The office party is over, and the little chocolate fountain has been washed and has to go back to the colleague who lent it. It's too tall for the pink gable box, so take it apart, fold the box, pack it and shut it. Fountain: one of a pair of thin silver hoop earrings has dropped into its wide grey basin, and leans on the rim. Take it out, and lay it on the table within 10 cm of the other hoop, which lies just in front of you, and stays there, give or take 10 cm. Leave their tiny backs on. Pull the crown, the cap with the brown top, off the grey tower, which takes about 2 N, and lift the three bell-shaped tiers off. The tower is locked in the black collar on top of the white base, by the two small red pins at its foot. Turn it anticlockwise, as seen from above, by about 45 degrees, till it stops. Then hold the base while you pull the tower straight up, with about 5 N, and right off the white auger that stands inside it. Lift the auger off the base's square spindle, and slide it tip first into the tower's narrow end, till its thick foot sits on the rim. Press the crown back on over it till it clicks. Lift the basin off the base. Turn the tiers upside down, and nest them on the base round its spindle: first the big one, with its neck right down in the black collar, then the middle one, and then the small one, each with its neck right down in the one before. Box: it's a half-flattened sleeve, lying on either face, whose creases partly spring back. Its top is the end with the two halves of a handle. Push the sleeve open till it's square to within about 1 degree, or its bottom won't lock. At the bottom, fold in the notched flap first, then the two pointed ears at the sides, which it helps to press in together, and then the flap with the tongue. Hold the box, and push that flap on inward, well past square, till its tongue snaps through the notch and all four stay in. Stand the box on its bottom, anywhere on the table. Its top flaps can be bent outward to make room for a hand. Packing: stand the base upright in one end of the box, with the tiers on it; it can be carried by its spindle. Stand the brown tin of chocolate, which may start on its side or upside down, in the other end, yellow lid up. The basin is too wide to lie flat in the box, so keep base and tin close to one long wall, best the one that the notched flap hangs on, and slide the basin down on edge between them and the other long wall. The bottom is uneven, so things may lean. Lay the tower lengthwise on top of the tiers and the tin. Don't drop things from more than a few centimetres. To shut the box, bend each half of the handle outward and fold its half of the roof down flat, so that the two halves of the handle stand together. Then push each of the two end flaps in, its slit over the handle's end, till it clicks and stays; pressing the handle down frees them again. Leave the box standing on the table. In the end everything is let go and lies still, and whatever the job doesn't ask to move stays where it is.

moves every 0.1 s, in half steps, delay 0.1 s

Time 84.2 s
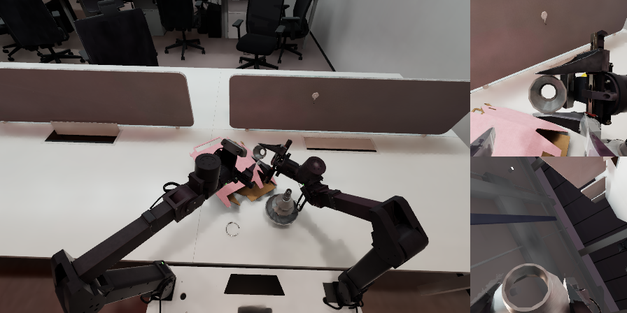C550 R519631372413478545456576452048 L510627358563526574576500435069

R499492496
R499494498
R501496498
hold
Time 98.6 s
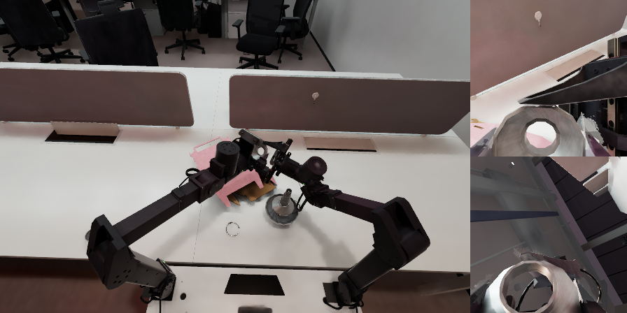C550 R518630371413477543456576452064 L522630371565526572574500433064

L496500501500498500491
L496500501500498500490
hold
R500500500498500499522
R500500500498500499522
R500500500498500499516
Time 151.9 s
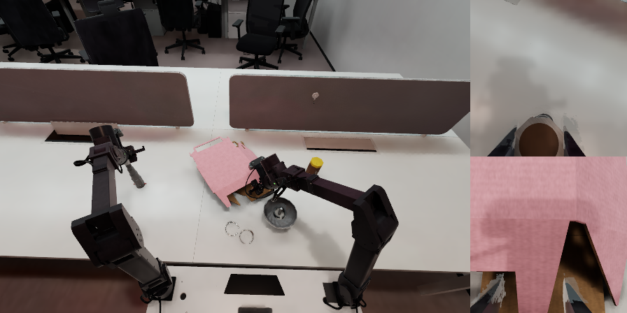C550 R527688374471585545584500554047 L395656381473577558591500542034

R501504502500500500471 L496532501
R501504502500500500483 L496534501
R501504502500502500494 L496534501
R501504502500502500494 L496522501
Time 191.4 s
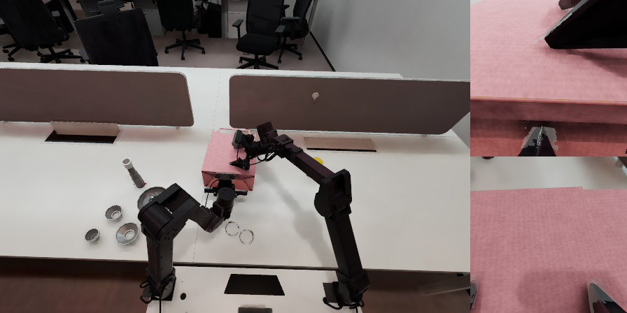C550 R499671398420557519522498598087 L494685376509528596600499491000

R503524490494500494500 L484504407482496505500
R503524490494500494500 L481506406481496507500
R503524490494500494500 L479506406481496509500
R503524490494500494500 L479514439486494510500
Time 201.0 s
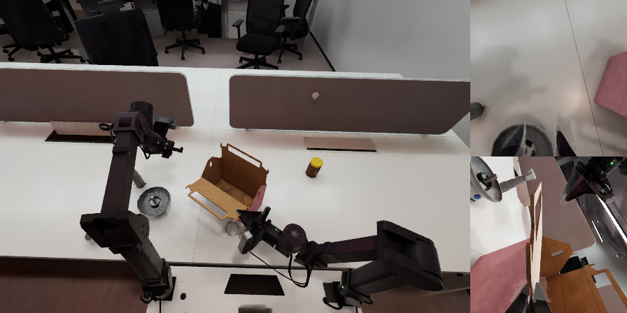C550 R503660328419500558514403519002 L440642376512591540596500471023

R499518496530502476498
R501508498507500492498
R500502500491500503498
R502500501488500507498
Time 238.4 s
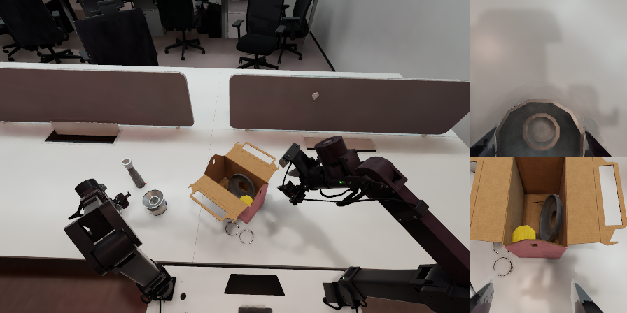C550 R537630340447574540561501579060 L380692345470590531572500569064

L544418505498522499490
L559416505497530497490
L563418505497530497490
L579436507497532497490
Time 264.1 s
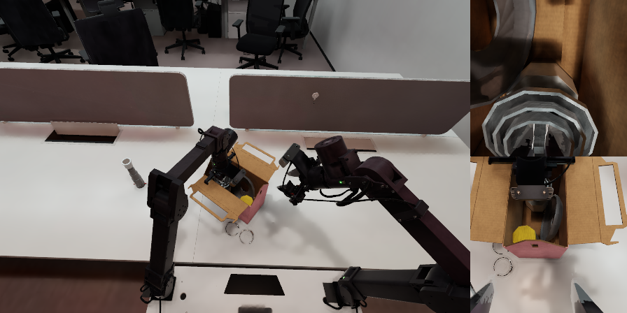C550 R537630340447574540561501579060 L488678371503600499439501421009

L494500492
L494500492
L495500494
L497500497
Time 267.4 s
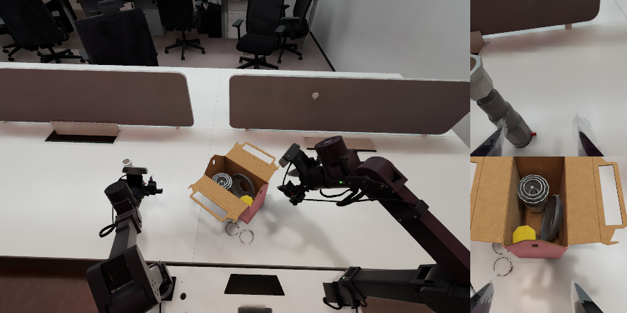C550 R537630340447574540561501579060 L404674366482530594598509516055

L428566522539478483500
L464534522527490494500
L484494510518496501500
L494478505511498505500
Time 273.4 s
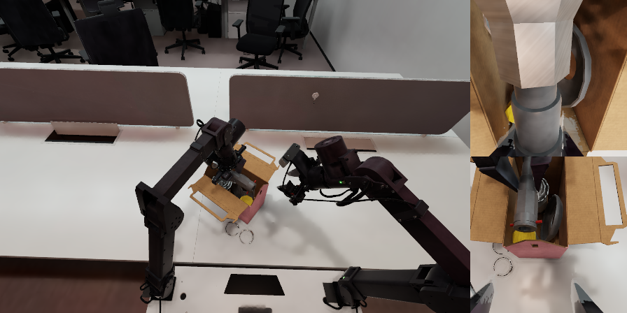C550 R537630340447574540561501579060 L502656359523597502561484578032

hold
hold
L499526498491500508490
L497550495485500514490
L496566493482500518490
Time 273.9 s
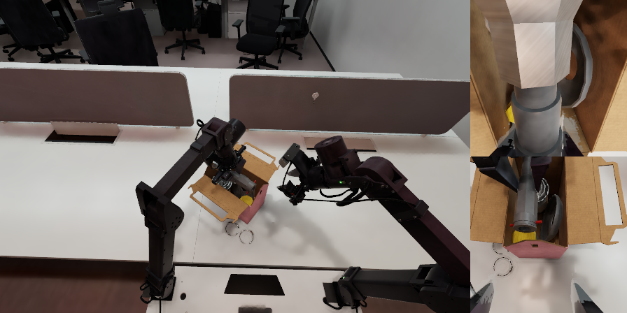C550 R537630340447574540561501579060 L501661359519598497561491579032

L494564492484500518490
L498550493490500512490
L497540495494500505490
L499532498
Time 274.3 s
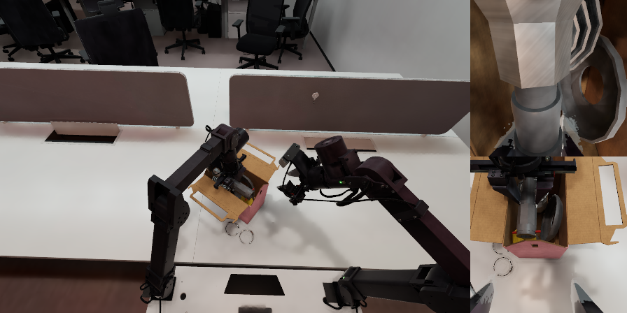C550 R537630340447574540561501579060 L500670358512599490561500579032

L500528500
L502514501
L502506501
L500500500500500500514
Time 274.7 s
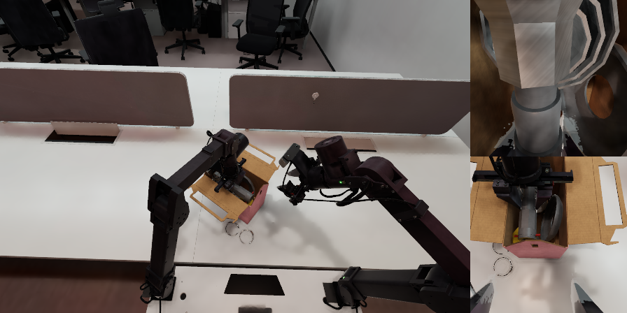C550 R537630340447574540561501579060 L501673358513599491561500579032

L499500498500500500511
L499500498500500500507
hold
hold
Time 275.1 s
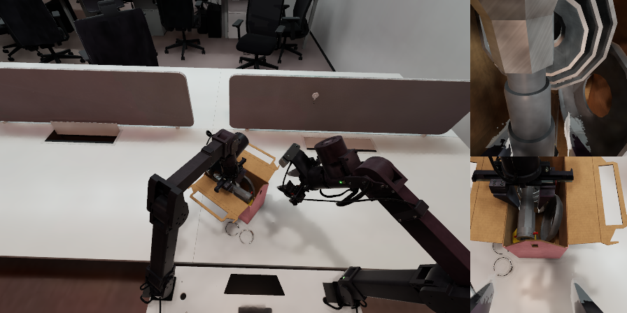C550 R537630340447574540561501579060 L501672358513599491561499579042

hold
R511522520507502512500 L501486498
R519548541511502524500 L499468498
R519554554518502531500 L499452502502500499500
R514548558521500534500 L499452502502500499500
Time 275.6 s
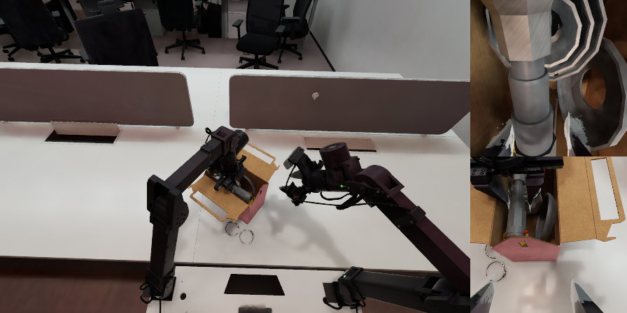C550 R542641346439565545564505577060 L501665358515599493561496579042

R514544558524498532460 L501438511514500490500
R514544557524498530460 L503426518524500482500
R514544557527496529460 L504412520532500483500
R512544556529496528473 L506406521536498486500
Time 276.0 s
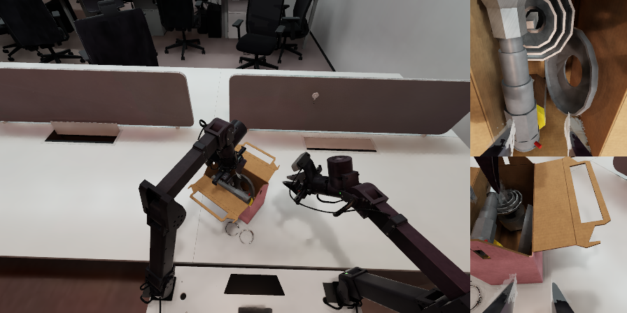C550 R547653357430548553563508577007 L501651361523597508560479578042

R503550551532496526486 L503410518534496492500
R494552546532496526500 L502412515535496496500
R479552540532498524500 L499412510534494498540
R471552535533498523500 L497412510532494499540
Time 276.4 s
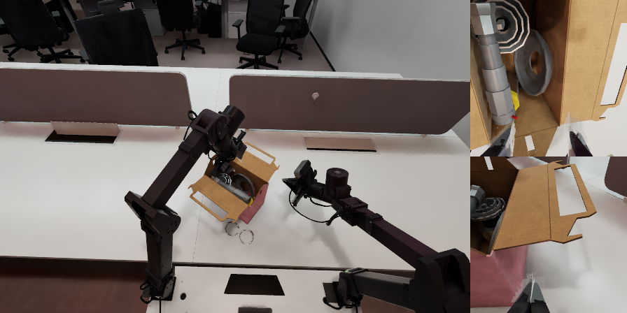C550 R545668364424529558562504579000 L502634363527592530557460572064

R477522520524498516500 L498444508521494500534
R493492510514500508500 L498482506508496502515
R498478506509500505500 L499506502499500504505
R499492502 L501504504
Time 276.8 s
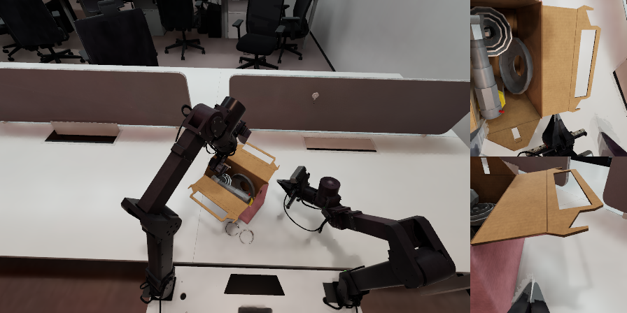C550 R543670366423521560561501579000 L501629363526590535555456571087

R498492499 L501502504
R498494499 L503502505
L501502502
hold
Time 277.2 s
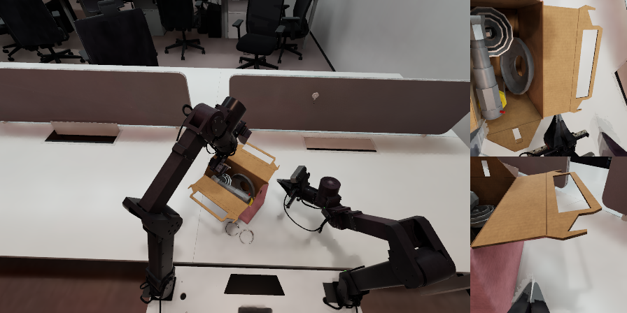C550 R543669366423521560561501579000 L501629363525590535556457571087

hold
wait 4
R480500517
R459498531
R458488535
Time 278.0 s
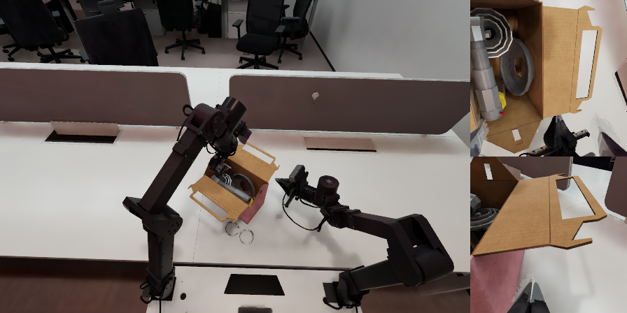C550 R538668369421520558560501580000 L501629364525590535556457571087

R467478532
R485464516
R495458503497504497500
R491450487
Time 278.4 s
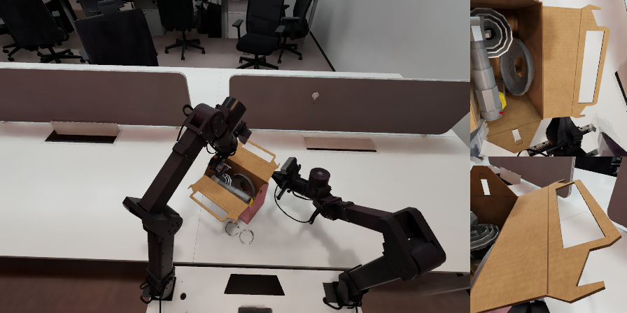C550 R534661371422520559560500580000 L501629364525590535556457571087

R484452478
R474468467
R472478462
R473490465
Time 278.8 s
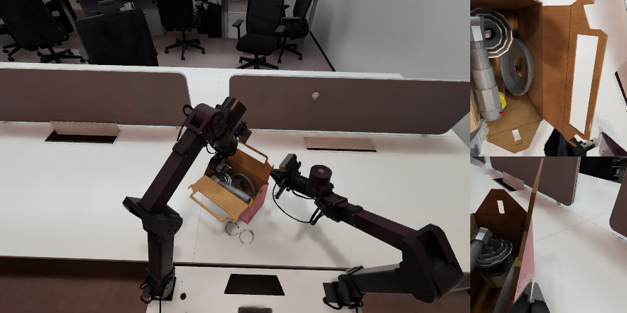C550 R529652365422519559560499580000 L501629364525590535556457571087

R478502470
R520508468
R557506463
R540516445
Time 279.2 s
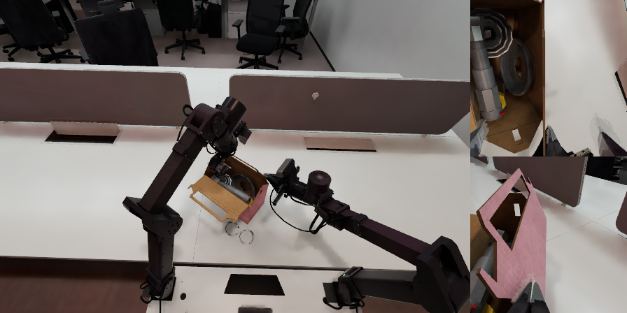C550 R533651357422519560561500579000 L501629364525590535556457571087

R503534430
R462548419494500498500
R446546425
R439544427499506502500
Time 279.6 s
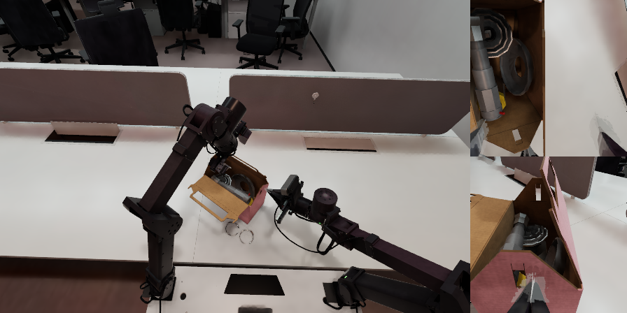C550 R526658343421521557558501581000 L501629364525590535556457571087

R440542429502508501500
R440542429500508500500
R440542429499508502500
R440528469501508502500
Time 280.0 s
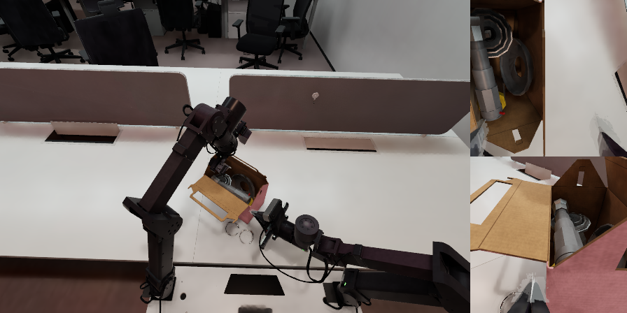C550 R511668326420522557558500581000 L501629364525590535556457571087

R443514510501510502500
R452486533503508503500
R463474533
R484458524
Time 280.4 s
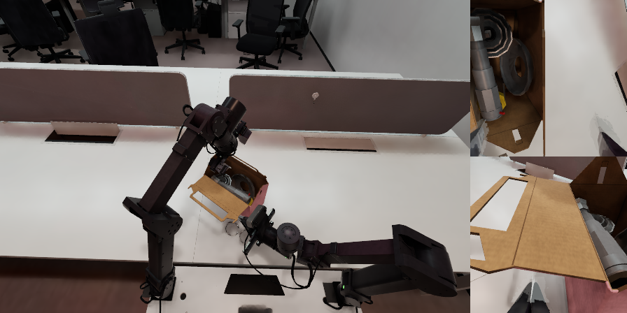C550 R503666329422519559561501579000 L501629364525590535556457571087

R498452512
R514448517
R522452525
R530468538
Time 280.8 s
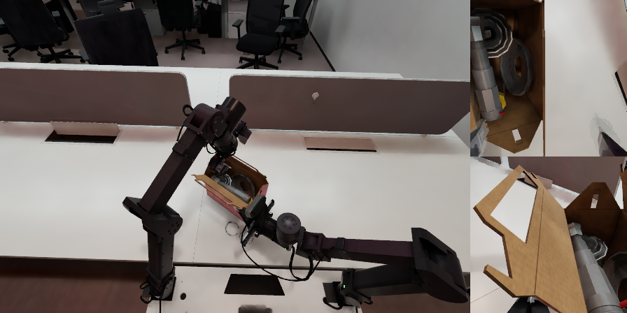C550 R505655333422519559561501579000 L501629364525590535556457571087

R535476544
R531490541
R527498535
R535500500
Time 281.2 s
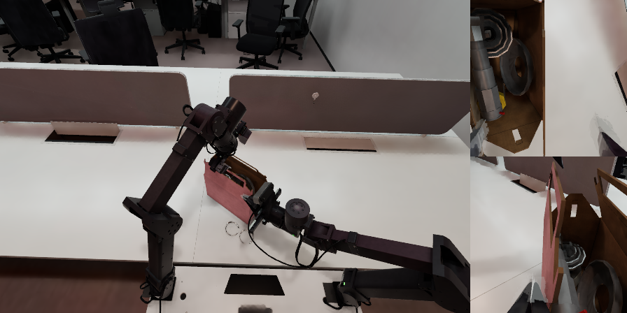C550 R509653339422520559560502580000 L501629364525590535556457571087

R547498470
R554506466498502493500
R558516480493504488500
R557524511489502482500
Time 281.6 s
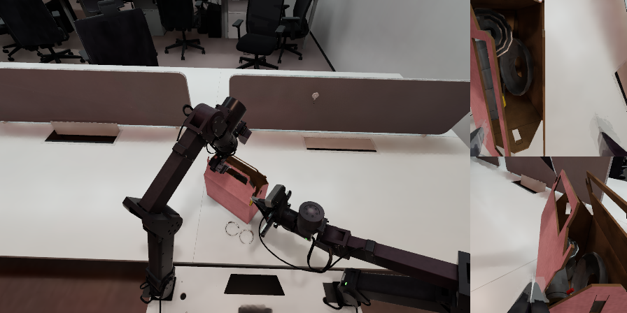C550 R519651335422520560561502579000 L501629364525590535556457571087

R551530530487500479500
R547530539486500479524
R544524541487498479524
R528518525492498485517
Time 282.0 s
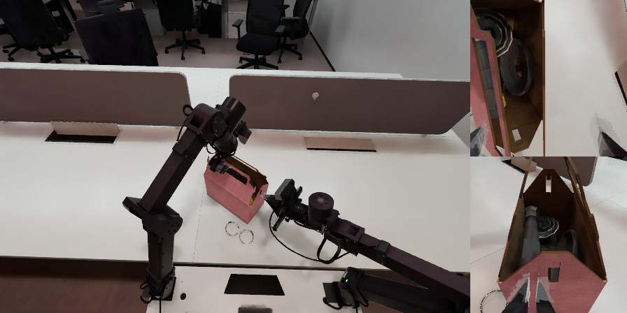C550 R528654342426533559563502578021 L501629364525590535556457571087

R510514507496496493500
R501508498
R500504500
R501504502
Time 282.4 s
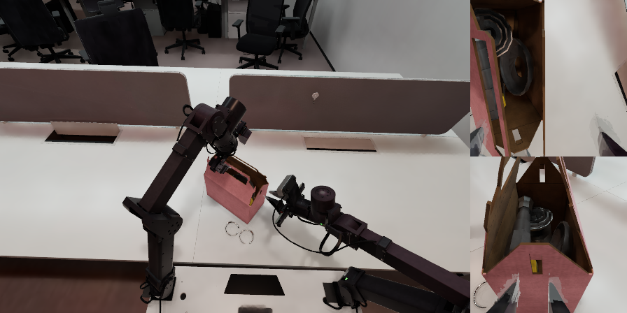C550 R529655342426536557561502579023 L501629364525590535556457571087

R501504502
R501504502
hold
hold
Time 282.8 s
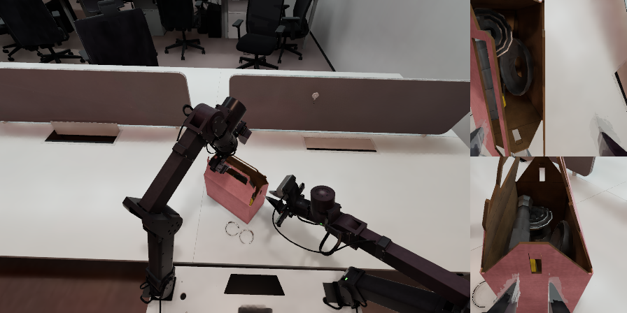C550 R530656343426537557561501579023 L501629364525590535556457571087

hold
L500528500493500504500
L500556500484500510500
L501574502479500514500
L503576503479500514500
L504574501479500514500
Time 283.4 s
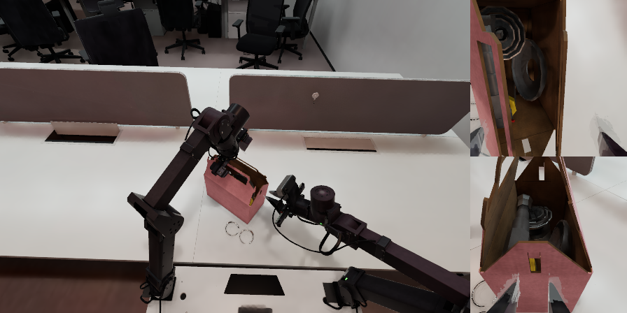C550 R530656343426537557561501579023 L502642363517596524560471575087

L501568502479500513500
L499548502488500507500
L498532499493500504500
L502522501498500501474
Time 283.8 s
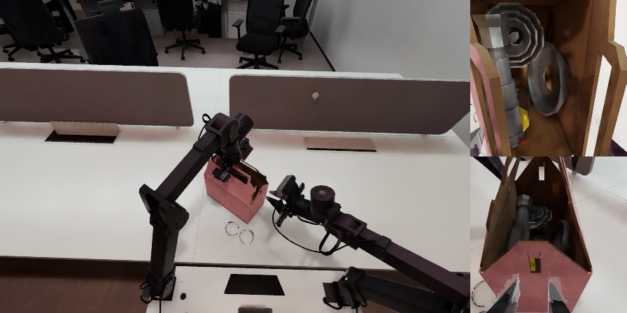C550 R530656343426537557561501579023 L501651364512598516561480577087

L502520501498500499474
L502522501495500503463
L502524501491500503476
L500530500488500507468
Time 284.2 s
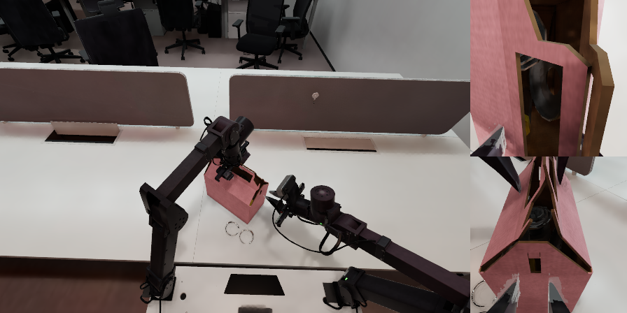C550 R530656343426537557561501579023 L502654364511598515561481577043

L499534498487500509479
L497534495489500507479
L497530495490500505488
L497530495493500504488
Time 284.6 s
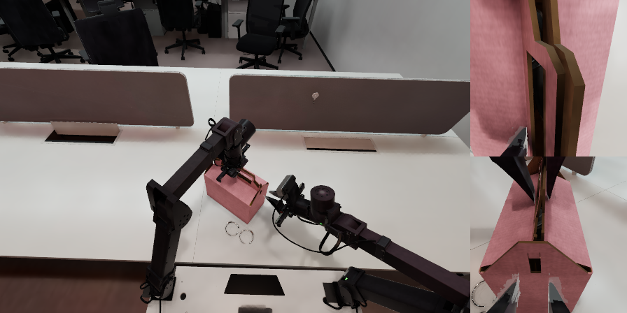C550 R530656343426537557561501579023 L502658364508599510562487578015

L499530498495500503493
L499520498
L500506500
hold
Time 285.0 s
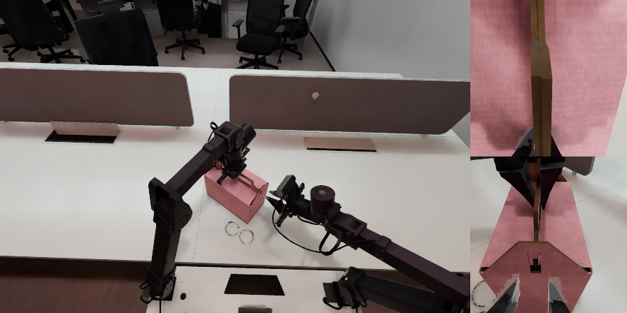C550 R530656343426537557561501579023 L502662364506599508562490578007

hold
R486500510 L500502500
R470498522 L500504500
R465496527 L500504500
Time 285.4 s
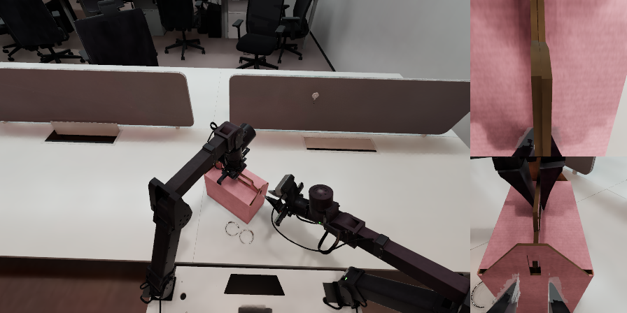C550 R526657345426538555560501580023 L502662364506599509562489578007

R468492528502504501500
R474494523
R479498521
R482500518
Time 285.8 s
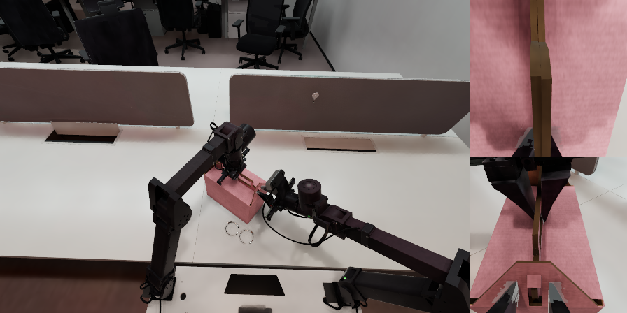C550 R521657349427539556561501579023 L502662364507599508562489578007

R485500516
R490498512
R496498507
R516496490
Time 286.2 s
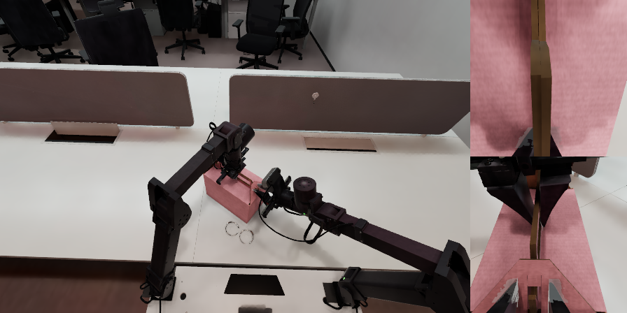C550 R520657350426538556561501579023 L501662364506599509561489578006

R532494476
R546494466
R547498464
R545498463
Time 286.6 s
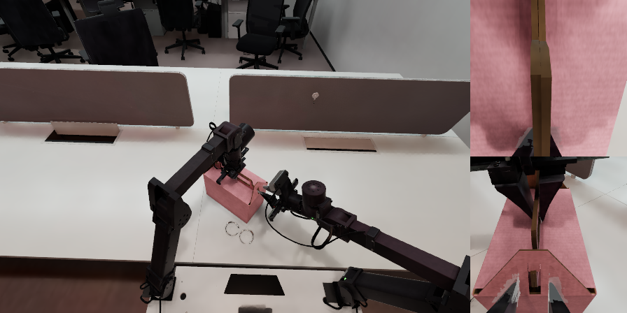C550 R528654344427536557562501579023 L501662364506599509561489578006

R545500463
R528504477
R510508488
R501510496
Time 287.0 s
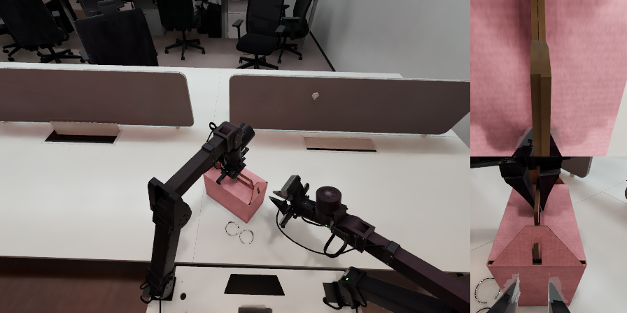C550 R532653341427537557562501579023 L501662364506599509561489578006

R501506498
R501506498
R501506498
R501504498
hold
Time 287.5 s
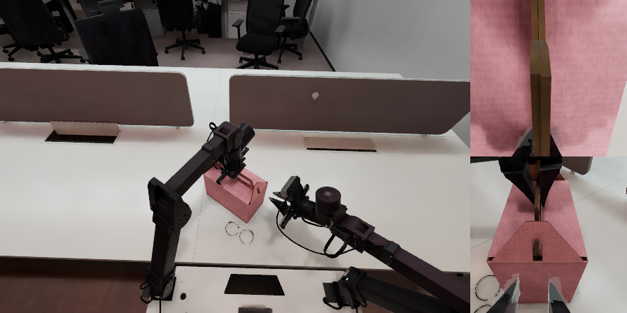C550 R532654341427537557562501579023 L501662364506599509561489578006

hold
R514492490 L501500498498500499517
R527482479 L501500498498500499518
R535476473 L486478512507500498511
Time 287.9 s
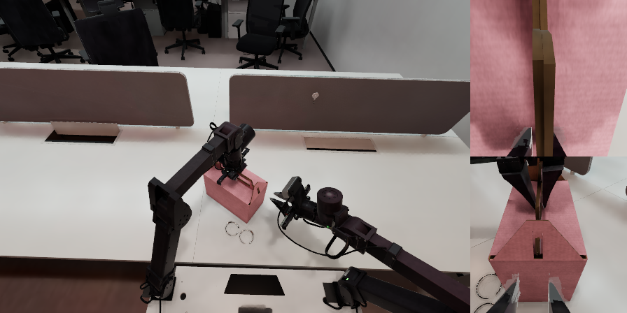C550 R535652339427537557562501579023 L502663363508599507562490578022

R535478473 L472456525513498498500
R533474473500500500540 L453440538518498495500
R533474473500500500540 L437434548522498496500
R520484483498500499540 L427440555521498498500
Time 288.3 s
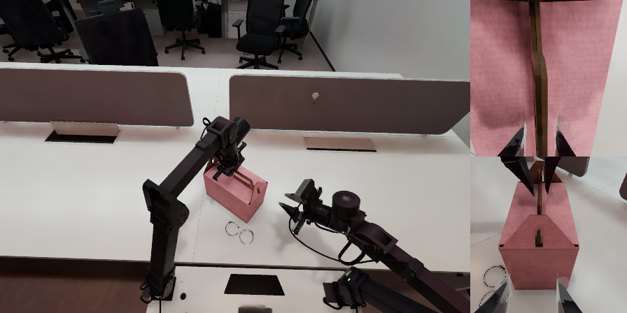C550 R542647333427536558562501578062 L495653369511598516561481577023

R508494494498498499532 L427444555520500498500
R502500501498500499520 L427462555514504490500
R499498502500500500507 L429478556507506483500
L433496555502508480500
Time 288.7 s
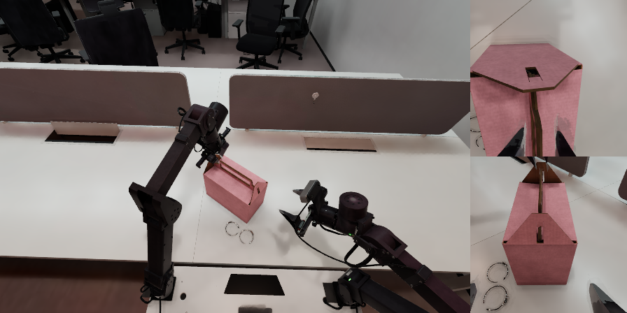C550 R542647333427537557562501579087 L481648379519596521559472576023

R499496502 L438504552500510479500
R499496502 L465528533493508489500
L487542517488506498500
L511538497489504503500
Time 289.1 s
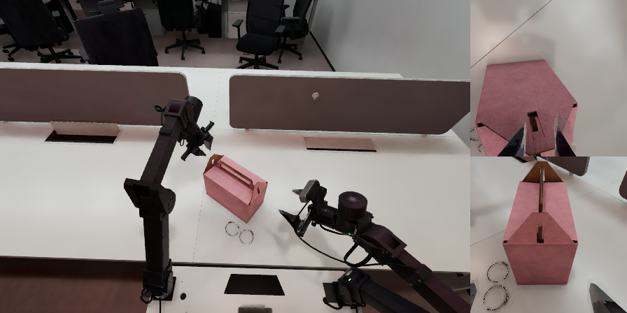C550 R542647333427537557562501579087 L475653384526596515560472575023

L516526490493502502500
L519506487
L518492489
L515486492506496500500
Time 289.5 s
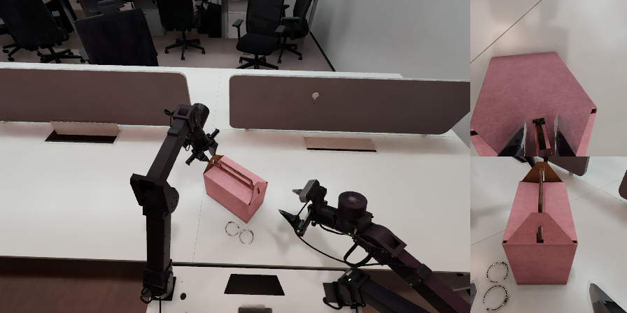C550 R542647333427537557562501579087 L479657381525596509562477575023

L514492494506496502500
L512496495
L512498495
L504494499
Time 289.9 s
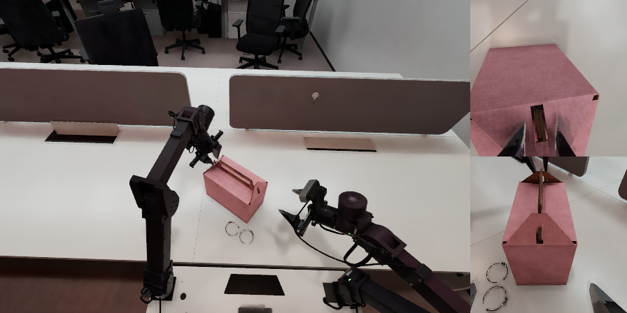C550 R542647333427537557562501579087 L481657379524597510561477576023

L504494499
L485490516
L463484531
L447476542510506486500
